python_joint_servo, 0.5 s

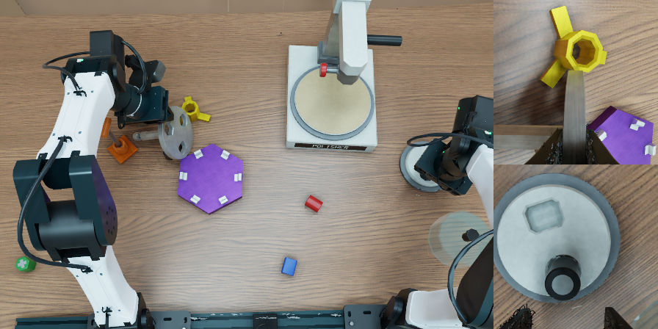R joints -16 91 57 -44 5 20, 290 -360 71, 16 -15 -98, -63 -78 2, 41. L joints 3 118 93 -58 26 6, 423 199 95, 14 -44 -89, -12 -90 42, 12. Camera 26 45 903, 33 -1 -94, -3 -100 1
right.servo_j([-0.287, 1.595, 0.997, -0.776, 0.092, 0.357])
right.gripper.move(0.041)
left.servo_j([0.059, 2.051, 1.627, -1.014, 0.456, 0.113])
left.gripper.move(0.012)

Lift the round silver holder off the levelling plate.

right.servo_j([-0.277, 1.570, 1.020, -0.788, 0.099, 0.366])
right.gripper.move(0.042)
left.servo_j([0.061, 1.980, 1.743, -1.106, 0.503, 0.111])
left.gripper.move(0.000)
